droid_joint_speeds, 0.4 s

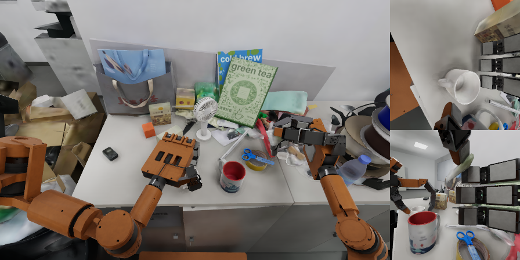R joints 80 -104 -74 -115 34 19 34, 489 -248 234, 5 100 -3, -59 5 81, 11, tips -134 -61 123, -116 -78 115, -87 -99 113, -67 -125 102. L joints -141 -87 12 105 41 -88 87, 428 12 61, -15 -13 -98, 88 44 -20, 71, tips -133 54 133, -164 134 128, -139 161 127, -113 186 115. Torso joints 607. Base. Head 0 46. Camera 85 1 656, 69 0 -72, 1 -100 1

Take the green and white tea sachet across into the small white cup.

[0.00, 0.00, 0.00, 0.00, 0.00, 0.00, 0.00, 0.91, 0.000, 0.000, 0.000, 0.000, 0.000, 0.000, 0.000, 0.000, 0.000, 0.000, 0.000, 0.000, -0.16, 0.01, -0.15, 0.24, -0.19, -0.10, 0.20, 0.51, -0.001, 0.002, -0.002, 0.024, -0.022, 0.001, 0.024, -0.023, 0.002, 0.021, -0.022, 0.002, 0.000, 0.000, 0.000, 0.000, 0.00, 0.00]
